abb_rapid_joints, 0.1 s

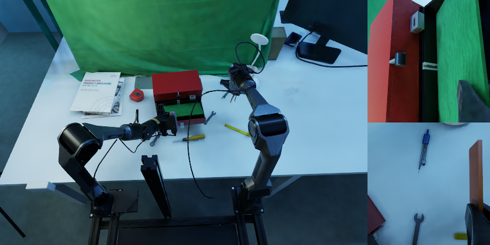R joints 10 105 -88 -16 59 43, 440 -281 168, 36 -20 -91, -48 -88 0, 4. L joints -45 97 -44 -24 -19 87, 347 18 117, 70 -49 -52, -63 -8 -77, 15. Camera -199 -25 914, 54 -1 -84, -2 -100 0
T_ROB_R: MoveAbsJ [9.8,104.6,-88.5,-16.3,58.9,43.0], vmax, fine, tool0;
T_ROB_R: g_MoveTo 3.6;
T_ROB_L: MoveAbsJ [-45.1,97.2,-44.0,-24.0,-18.8,86.8], vmax, fine, tool0;
T_ROB_L: g_MoveTo 15.0;

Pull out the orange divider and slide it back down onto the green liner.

T_ROB_R: g_MoveTo 0.0;
T_ROB_L: MoveAbsJ [-43.6,93.0,-47.5,-23.4,-3.0,82.2], vmax, fine, tool0;
T_ROB_L: g_MoveTo 16.2;
